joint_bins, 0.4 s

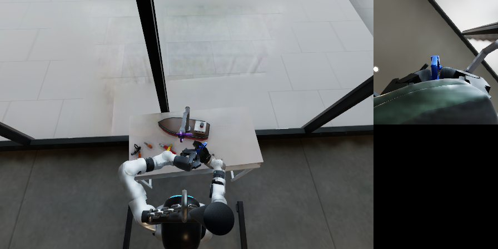R joints -34 -9 -18 42 53 62 65, 307 -99 228, 9 -11 99, 71 70 2, 12, tips -28 77 130, -23 89 127, -57 44 58. L joints -91 46 -110 -8 78 33 47, 281 -68 228, 68 -62 -39, -69 -72 -6, 16, tips 22 67 120, 22 86 124, 50 34 46. Camera 26 -8 1100, 42 -2 -91, -2 -100 1

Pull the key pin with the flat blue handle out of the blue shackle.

128 128 128 128 128 128 128 41 128 128 128 128 128 128 128 128 128 128 127 128 129 128 129 128 0 128 128 128 128 128 128 128 128 128
